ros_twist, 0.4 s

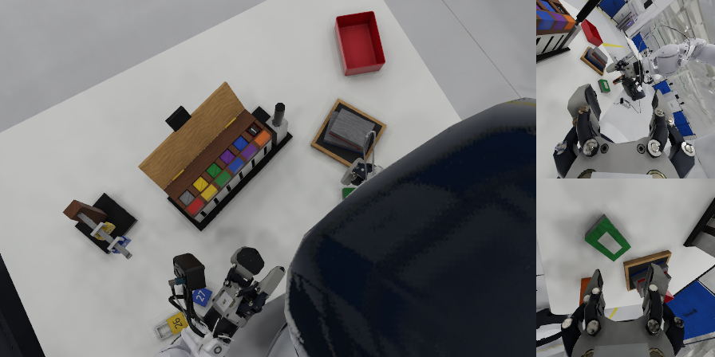R 306 -185 61, 28 5 -96, 89 35 28, 68. L 279 60 188, 34 -94 0, -54 -20 82, 84. Camera 260 71 1023, 16 -10 -98, -54 -84 0

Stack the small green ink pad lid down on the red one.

right_twist: {linear: {x: -0.033, y: 0.031, z: -0.016}, angular: {x: -0.43, y: 0.00, z: 0.55}}
right_gripper: {position: 0.066}
left_twist: {linear: {x: 0.000, y: 0.000, z: 0.000}, angular: {x: 0.00, y: 0.00, z: 0.00}}
left_gripper: {position: 0.084}
